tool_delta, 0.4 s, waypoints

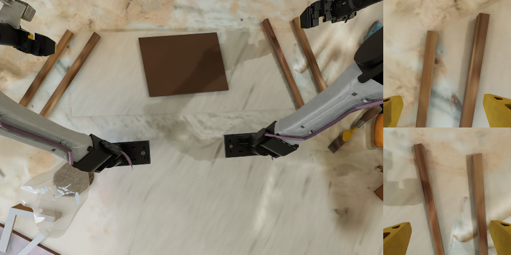R 437 515 384, -8 96 27, 97 1 26, 81. L -489 551 311, 16 92 36, 93 -1 -37, 81. Camera 673, 4 100 3, 100 -4 0

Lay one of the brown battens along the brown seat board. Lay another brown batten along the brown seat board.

R480569606502498489501 L466463577494503515499
